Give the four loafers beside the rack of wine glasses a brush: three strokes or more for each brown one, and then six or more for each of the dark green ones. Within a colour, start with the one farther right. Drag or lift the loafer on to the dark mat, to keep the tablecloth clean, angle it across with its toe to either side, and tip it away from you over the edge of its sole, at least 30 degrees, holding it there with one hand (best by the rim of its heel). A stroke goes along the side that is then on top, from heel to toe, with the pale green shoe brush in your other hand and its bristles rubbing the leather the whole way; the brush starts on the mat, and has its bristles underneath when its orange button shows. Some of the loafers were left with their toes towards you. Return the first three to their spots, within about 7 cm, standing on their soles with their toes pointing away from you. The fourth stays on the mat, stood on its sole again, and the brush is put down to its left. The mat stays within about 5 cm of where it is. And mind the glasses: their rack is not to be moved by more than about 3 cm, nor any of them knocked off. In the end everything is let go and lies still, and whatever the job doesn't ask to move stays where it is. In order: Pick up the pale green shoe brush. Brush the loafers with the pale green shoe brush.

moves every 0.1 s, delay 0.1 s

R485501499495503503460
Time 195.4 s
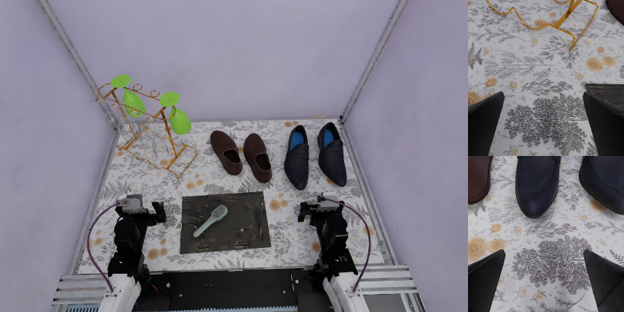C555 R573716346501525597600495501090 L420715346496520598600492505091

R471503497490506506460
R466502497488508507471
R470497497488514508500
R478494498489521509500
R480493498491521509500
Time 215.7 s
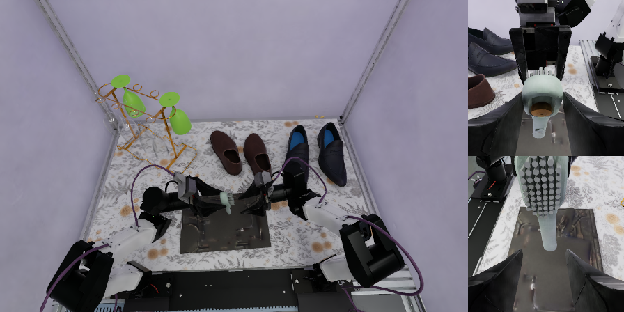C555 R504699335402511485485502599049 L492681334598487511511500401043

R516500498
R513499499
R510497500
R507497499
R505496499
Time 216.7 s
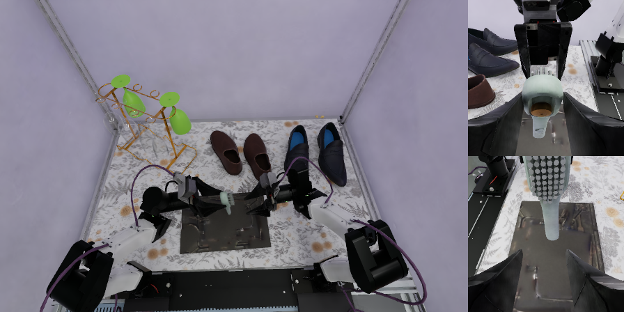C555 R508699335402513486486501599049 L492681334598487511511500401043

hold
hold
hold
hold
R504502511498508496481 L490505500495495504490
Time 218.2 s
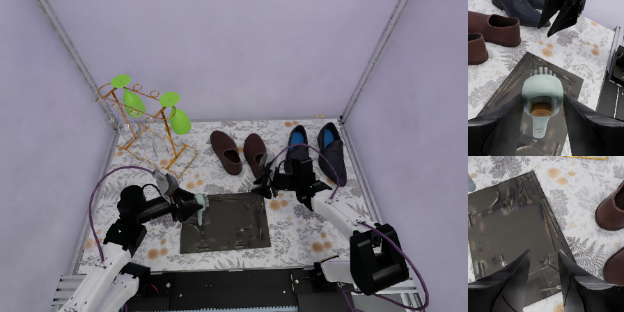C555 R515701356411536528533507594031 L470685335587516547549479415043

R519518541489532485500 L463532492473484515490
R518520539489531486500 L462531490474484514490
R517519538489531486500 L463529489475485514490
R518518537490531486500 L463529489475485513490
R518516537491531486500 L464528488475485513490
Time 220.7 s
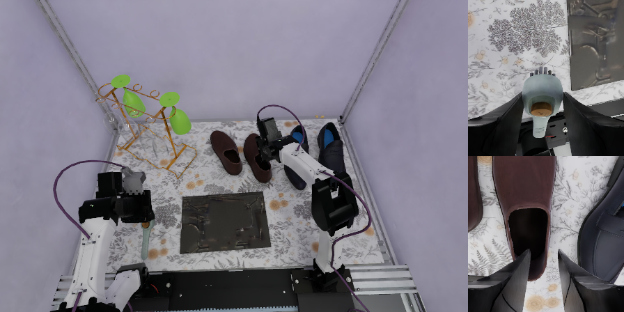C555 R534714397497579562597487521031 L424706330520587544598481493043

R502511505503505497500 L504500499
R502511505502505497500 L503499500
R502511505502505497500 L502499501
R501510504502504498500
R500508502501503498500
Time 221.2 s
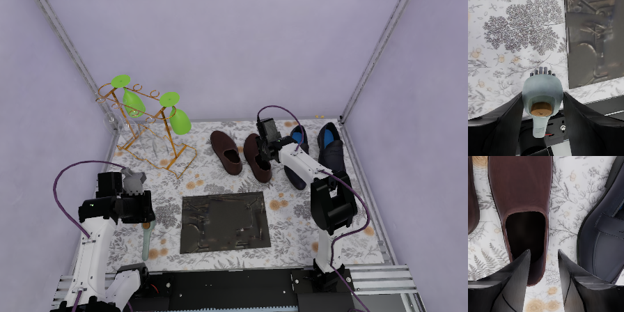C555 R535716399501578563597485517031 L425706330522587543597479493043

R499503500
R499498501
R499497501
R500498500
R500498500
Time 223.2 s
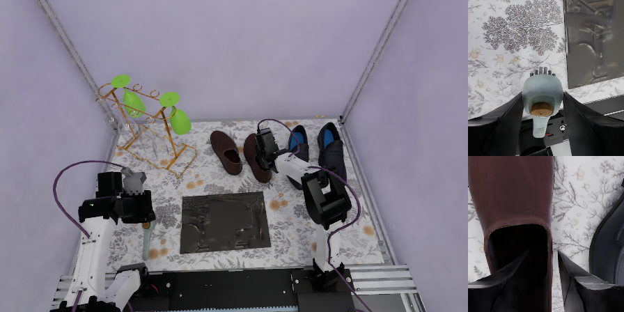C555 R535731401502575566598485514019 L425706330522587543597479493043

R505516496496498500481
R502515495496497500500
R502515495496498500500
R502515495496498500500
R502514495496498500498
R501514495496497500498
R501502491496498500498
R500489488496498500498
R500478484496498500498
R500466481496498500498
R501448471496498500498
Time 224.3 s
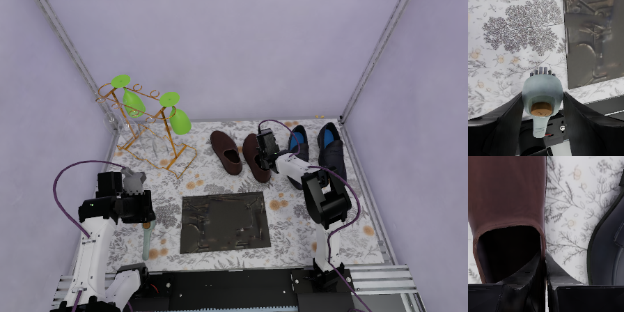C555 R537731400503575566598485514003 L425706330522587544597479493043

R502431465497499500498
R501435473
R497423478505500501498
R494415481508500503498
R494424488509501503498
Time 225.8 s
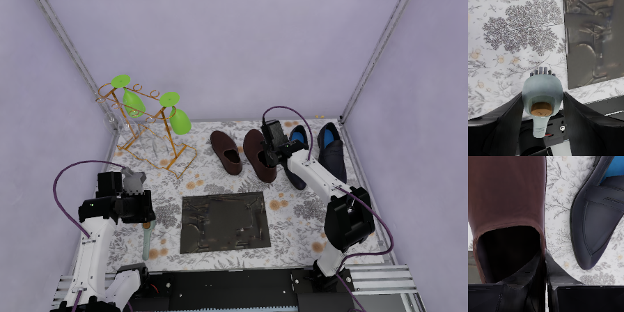C555 R537702386501577564598486516003 L425706330522587544597479493043

R500508502
R499509502
R499509502
R499508502
R499509501
R499509500
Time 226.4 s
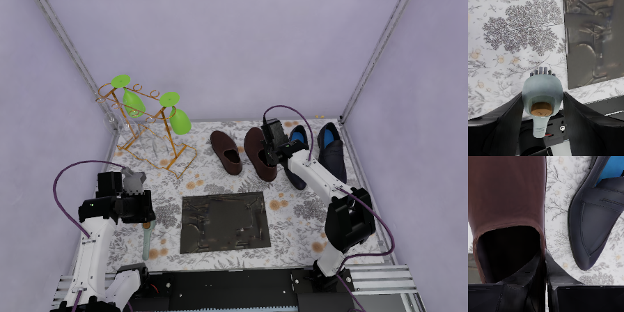C555 R537702387501576565598485515003 L425706330522587544597479493043

R500508499
R500506498
R500504498
R500502499
hold
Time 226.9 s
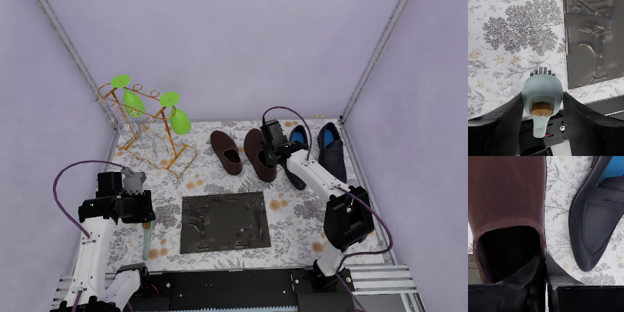C555 R537704387502577564598485515003 L425706330522587544597479493043

hold
R495496489499492500498
R490491479500484500498
R485490470500477500498
R481482466502472501498
R477474469505470503498
R475474471506469504498
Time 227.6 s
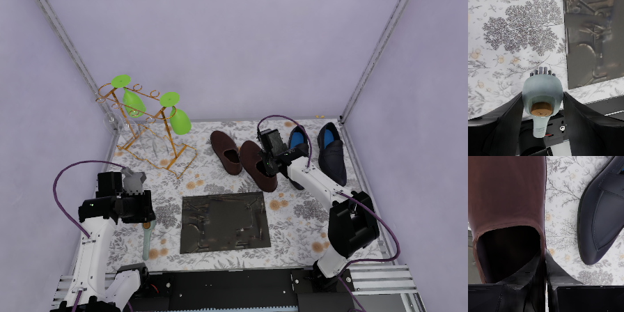C555 R534707377491580560592484536003 L425706330522587544597479493043

R474480471505469504498
R473486470504469503498
R472493469503469503498
R471497470504469503498
R470501470504468504498
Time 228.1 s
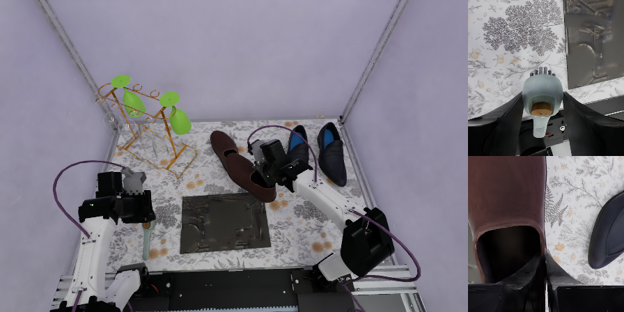C555 R527707365472579554576484563003 L425706330522587544597479493043

R469502470504468505498
R466506466502467505498
R464507465501467504498
R462504468502467505498
R462501469503468506498
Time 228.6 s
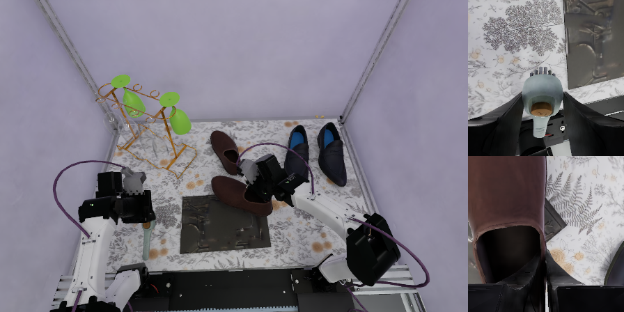C555 R518714354456580541551485585003 L425706330522587544597479493043

R461501469503468507498
R461503467503468506498
R460504466502468506498
R459506465502468506498
R469504474500476506498
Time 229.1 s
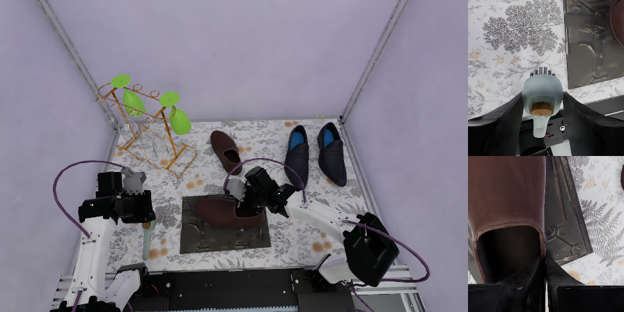C555 R507718343444578528524483596003 L425706330522587544597479493043

R480502483499483505498
R490499491498490504498
R493497494498493504498
R494497494498494504498
R494503494497495504498
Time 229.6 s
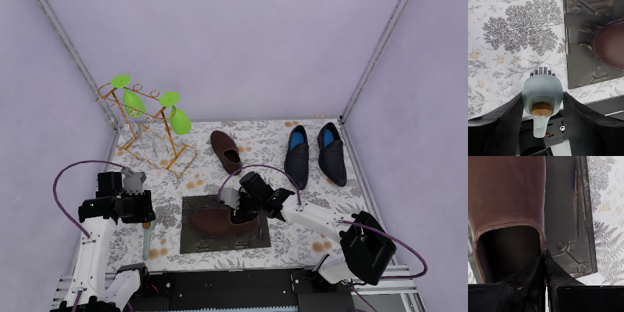C555 R502719339439577521510482598003 L425706330522587544597479493043

R495508494497495503498
R497515495497497502498
R499520497498498501498
R499521498
R497519499
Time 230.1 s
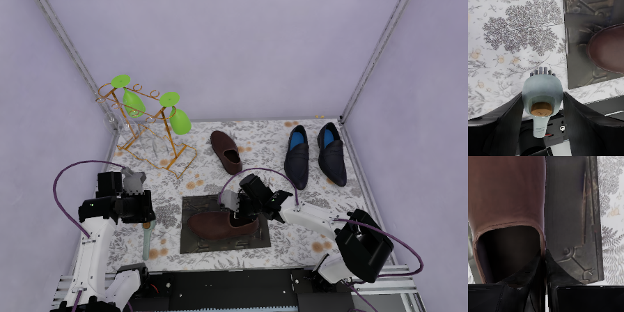C555 R502725338439577518508484598003 L425706330522587544597479493043

R496516500499499503498
R496515500500499503498
R496510503493498504498
R497507506485498504498
R499508507478498504498
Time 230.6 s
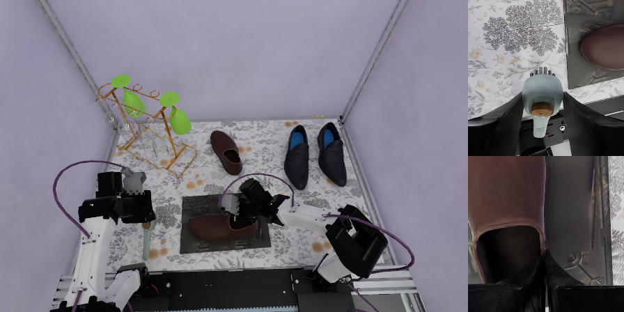C555 R501730339436576515507486599003 L425706330522587544597479493043

R500509506473498503498
R503508503474498501498 L515500499497499502490
R504508502475498500498 L530500499495498504490
R504508500480498500498 L536499499494498504490
R504508499480498500498 L539499500494495504490
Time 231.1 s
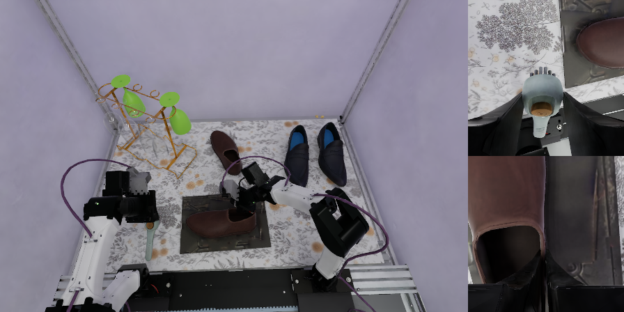C555 R500731343433575495508513599003 L431706329522589540598481491043

R505509500480498500498 L536499502493491505490
R505508500481498500498 L533499502494490505490
R504509499480498500498 L537499501493491505490
R505509499482498500498 L533500499493490506490
R506509499482498500498 L530500498494490506490
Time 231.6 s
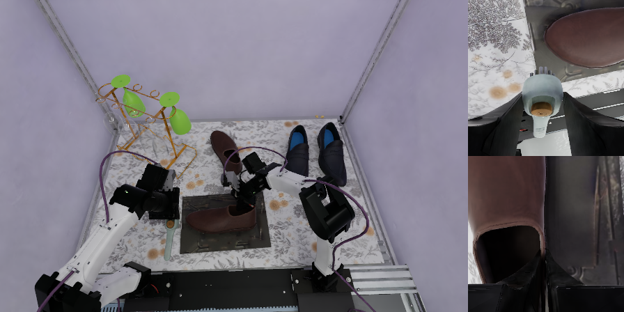C555 R500731346432570479507536593003 L449706331516593533599485494043

R506508498487498499498 L520501496495492505490
R506508497488498499498 L513501494495493505490
R506508497490498499498 L510500495495494505490
R506508497489498499498 L511500495495495505490
R506508496490498499498 L512501494496497505490
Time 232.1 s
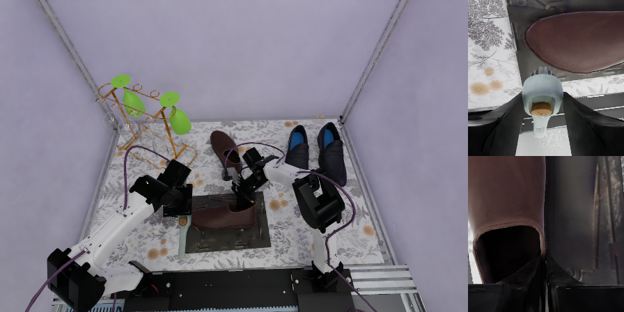C555 R500732347431566471507546589003 L457706332512595529599487500043

R506508496491498499498 L508502493496497505490
R506508495492498498498 L505501493496497505490
R505508496492498498498 L504501494496498504490
R506508495492498498498 L503501494497498504490
R506508495493498498498 L504501493497499505490
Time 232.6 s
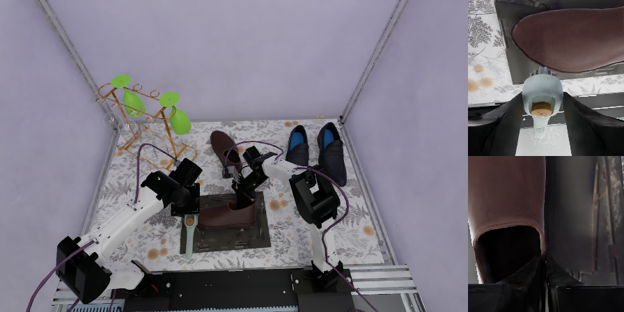C555 R500732348431563466506553585003 L462706332510596527599489503043

R506507495494498498498 L502501493497499505490
R506507495495498498498 L500501493497499504490
R506507495495498498498 L496502494498499504490
R506507494496498498498 L494502493498499504490
R506507494496499498498 L494501494498500504490
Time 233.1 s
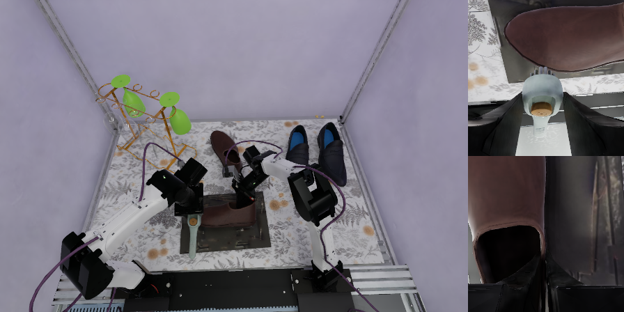C555 R500733348430562463505555583003 L464706331509596526599489503043

R505506494497499498498 L494501494498500504490
R505506494497499498498 L495501495499500503490
R505506494497499497498 L497501496
R505506494497500497498 L499500498
R505506494498500497498
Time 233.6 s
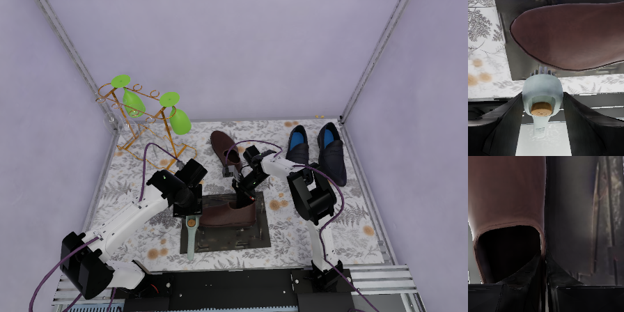C555 R500733348430561463504555583003 L463706330506597524600492504043

R505506494498500497498
R505506494498500497498
R505506494498500497498
R505506494498500497498
R505506494498500497498 L515501500503501499490
R505506494498500497498 L530502500506501498490
R505506494498500497498 L540503500509502497490
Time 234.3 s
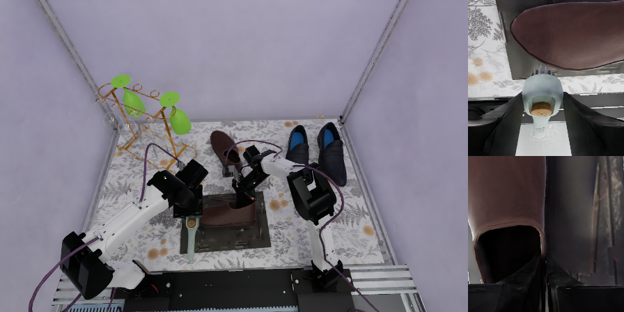C555 R500733348430561462504555583003 L464706329506597525600493503043

R505506494498500497498 L547504505510500496490
R505506494498500497498 L549503509511497496490
R505506494497500497498 L548501511511496496490
R505506494498500497498 L550501511511495496490
R505506495498500497498 L550501511511494496490
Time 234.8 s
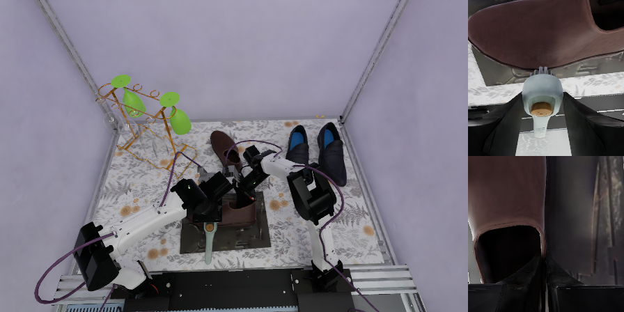C555 R500733348430561462504555583003 L482708327508594533600492498043

R505506495498500497498 L547501512511494496490
R505506495498500497498 L548501511511493496490
R505506495498500497498 L547501511512493496490
R505506495498500497498 L546500510511494497490
R505506495498500497498 L547502511512494497490
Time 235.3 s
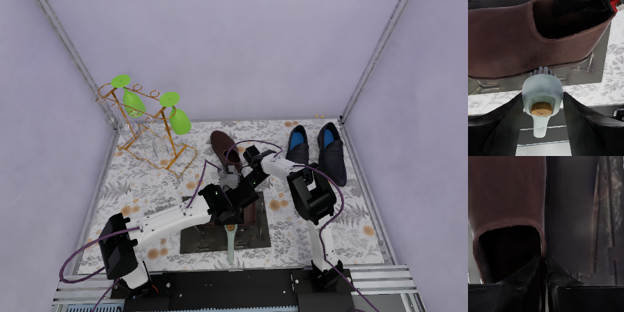C555 R500733348430561462503555583003 L500709328508590543600491501043

R505506495498500497498 L547503512512493497490
R505506495498500497498 L544504513512493497490
R505506495498500497498 L531515520509495497490
R505506495498500497498 L518525527507496498490
R505506495498500497498 L509532532505497498490
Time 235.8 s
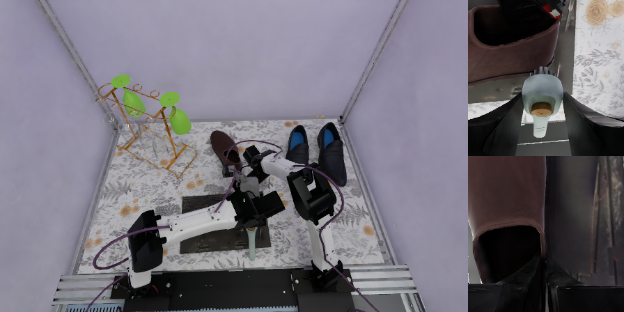C555 R500733348430561462503555583003 L514712330508586551599489503043

R505506495498500497498 L488526527503494503490
R505506495498500497498 L470517518501492508490
R505506495498500497498 L457506508500492511490
R505506495498501497498 L455505507500492511490
R505506495498501497498 L442505506497491514490
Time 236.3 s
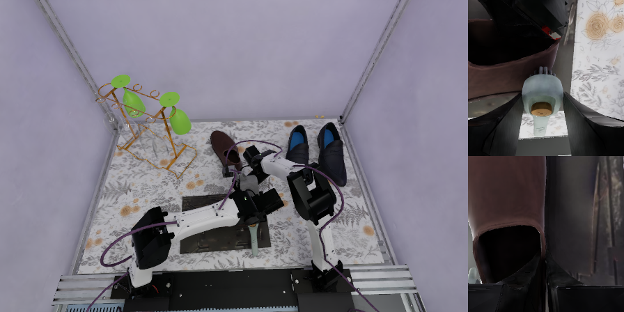C555 R500733348430561462503555583003 L514717334507585552599487508043

R505506495498500497498 L431505506494490516490
R505506494497500497498 L422505504491490518490
R505506494498500497498 L429507502491492518490
R505506495498500497498 L425510499489495517490
R505506495498500497498 L422512496486499516490
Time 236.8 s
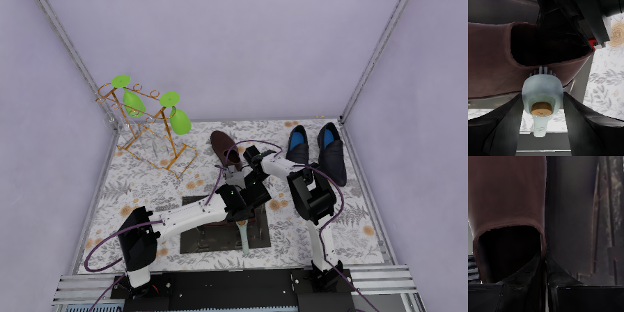C555 R500733348430561462503555583003 L502715336501588547598490517043

R505506495498500497498 L417513493483502514490
R505506495498500497498 L430513494486503514490
R505506495498500497498 L447514493489504514490
R505506495498500497498 L447516493490508512490
R505506495498500497498 L440518494488511508490
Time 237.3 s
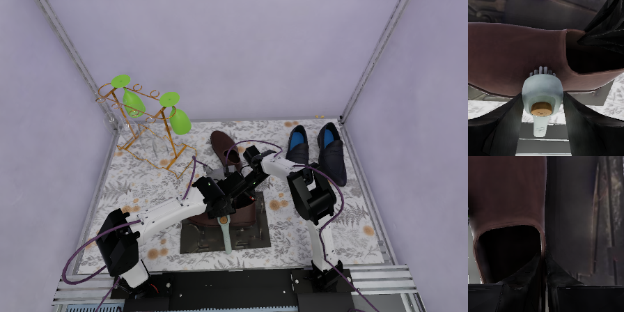C555 R500733348430561462503555583003 L488714336502592539598491517043

R505506495498500497498 L427519495486513506490
R505506495498500497498 L432519496488512509490
R505506495498500497498 L437523499491514509490
R505506495498500497498 L439527502494517509490
R505506495498500497498 L436528505494517505490
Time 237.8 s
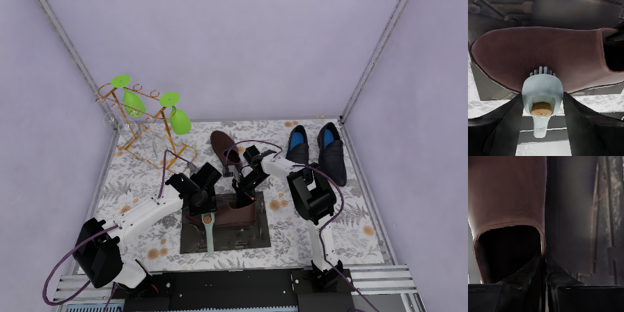C555 R500733349430561463504555583003 L473714337513595529598483509043

R505506495498500497497 L442527505496514507490
R505506495498500497497 L454504497497512509490
R505506495498500497498 L471478488498511509490
R505506495498500497498 L495473483501507508490
R505506495498500497497 L515471483504504504490
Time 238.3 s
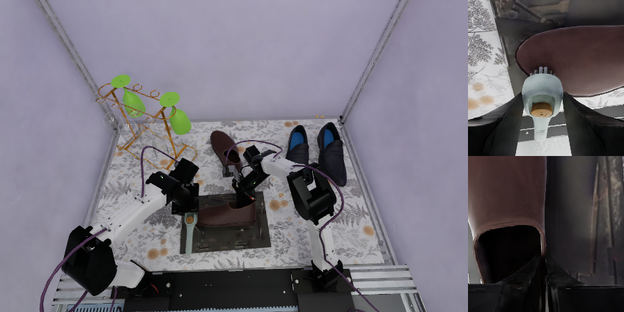C555 R500733349430561463504555583003 L459715336511596524599488502043

R505506495498500497498 L531479483507501501490
R505506495498500497498 L528489485504499500490
R505506495498500497498 L528493492505495500490
R505506495498500497498 L532494496506493499490
R505506495498500497498 L540495498507493499490
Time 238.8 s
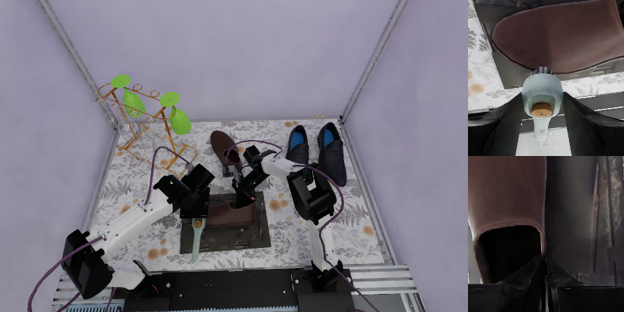C555 R500733348430561463504555583003 L470708331510595530599490497043

R505506495498500497497 L534498498505495499490
R505506495498500497498 L534500502506494499490
R505506495498500497498 L536501506508493499490
R505506495498500497498 L544501508509493498490
R505506495498500497497 L538502507508495498490
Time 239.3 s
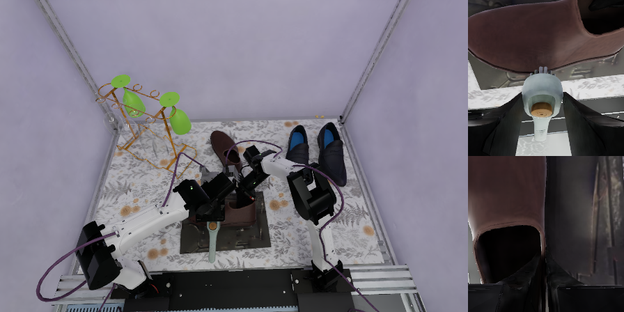C555 R500733348430561463504555583003 L483708328508593535600492499043

R505506495498500497498 L539502509509494497490
R505506495498500497497 L540501510510494497490
R505506495498500497497 L547501511511494497490
R505506495498500497498 L539501510509495497490
R505506495498500497498 L538503509509495497490
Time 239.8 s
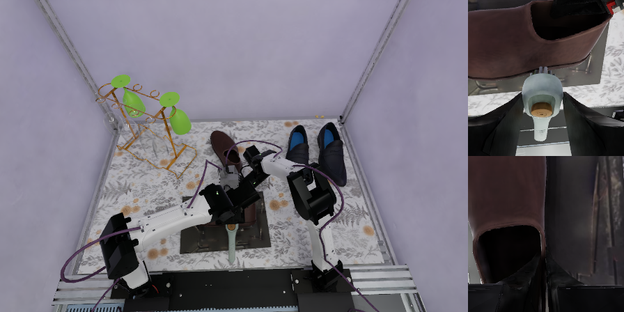C555 R500733348430561463504555583003 L499709329508590543600491501043

R505506495498500497498 L538502511510494497490
R505506495498500497498 L545502513512494497490
R505506495498500497498 L537503512510495498490
R505506495498500497498 L524515516508496498490
R505506495498500497498 L510524525505496499490
